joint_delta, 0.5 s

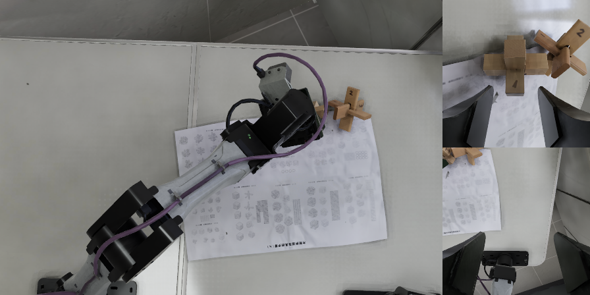R joints -11 85 110 -87 -5 -11, 274 -354 309, 47 0 -88, 2 -100 1, 87. L joints -48 127 91 -10 -2 -62, 365 -128 48, 49 -49 -72, 9 -79 61, 54. Camera 146 42 1028, 17 1 -99, 4 -100 0

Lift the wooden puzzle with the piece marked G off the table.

L510502503501513506495
